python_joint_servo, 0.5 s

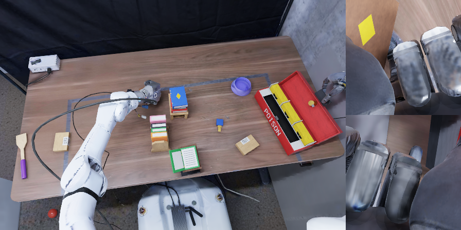R joints -34 -61 3 -62 -43 17 59, 511 -672 154, -29 -3 -96, -78 58 22, 54, tips -57 -134 241, -55 -199 241, -25 -147 137, -3 -149 134, 15 -155 126. L joints 3 23 62 -51 121 -26 24, 741 96 38, 78 25 -57, 30 -95 0, 63, tips -79 131 229, -82 209 228, -35 153 129, -16 156 127, 5 164 120. Camera 117 77 1038, 43 -8 -90, -18 -98 0
right.servo_j([-0.592, -1.061, 0.050, -1.078, -0.758, 0.290, 1.030])
right.gripper.move(0.054)
right.move_thumb(-0.057, -0.134, 0.241)
right.move_index(-0.055, -0.199, 0.241)
right.move_middle(-0.025, -0.147, 0.137)
right.move_ring(-0.003, -0.149, 0.134)
right.move_little(0.015, -0.155, 0.126)
left.servo_j([0.046, 0.402, 1.085, -0.887, 2.113, -0.456, 0.415])
left.gripper.move(0.063)
left.move_thumb(-0.079, 0.131, 0.229)
left.move_index(-0.082, 0.209, 0.228)
left.move_middle(-0.035, 0.153, 0.129)
left.move_ring(-0.016, 0.156, 0.127)
left.move_little(0.005, 0.164, 0.120)

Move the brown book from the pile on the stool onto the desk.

right.gripper.move(0.055)
right.move_thumb(-0.057, -0.135, 0.241)
left.servo_j([0.046, 0.382, 1.093, -0.846, 2.123, -0.433, 0.432])
left.gripper.move(0.020)
left.move_index(-0.082, 0.208, 0.228)
